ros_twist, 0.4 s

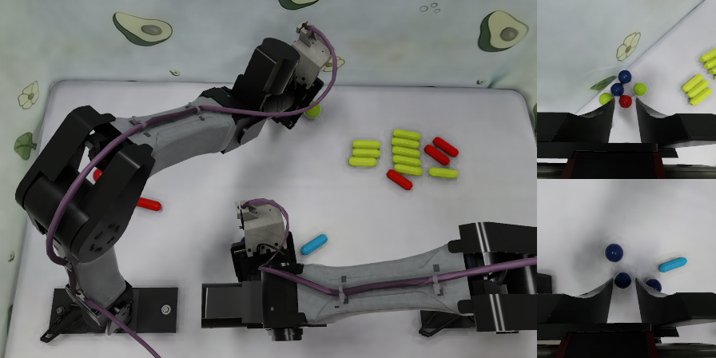R 61 56 29, 56 12 -82, 20 -98 -1, 44. L 372 1 63, 61 -50 -62, -68 -73 -8, 41. Camera -52 54 819, 33 -1 -94, -1 -100 0

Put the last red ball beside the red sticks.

right_twist: {linear: {x: 0.004, y: 0.016, z: 0.136}, angular: {x: 0.17, y: 0.00, z: -0.01}}
right_gripper: {position: 0.044}
left_twist: {linear: {x: -0.002, y: 0.003, z: -0.060}, angular: {x: 0.01, y: 0.01, z: 0.01}}
left_gripper: {position: 0.041}
